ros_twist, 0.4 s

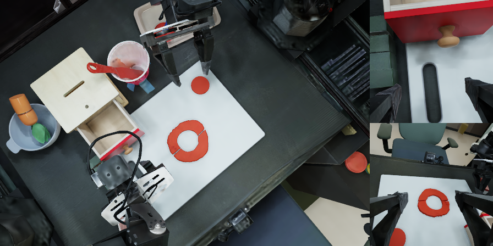R 11 -108 179, -86 30 -41, 19 94 29, 62. L -63 130 85, 58 0 -82, -4 -100 -3, 56. Camera -110 11 693, 10 -9 -99, -63 -78 0

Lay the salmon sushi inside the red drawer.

right_twist: {linear: {x: 0.000, y: 0.000, z: 0.000}, angular: {x: 0.00, y: 0.00, z: 0.00}}
right_gripper: {position: 0.062}
left_twist: {linear: {x: -0.074, y: 0.077, z: 0.003}, angular: {x: 0.05, y: 0.33, z: -0.24}}
left_gripper: {position: 0.056}
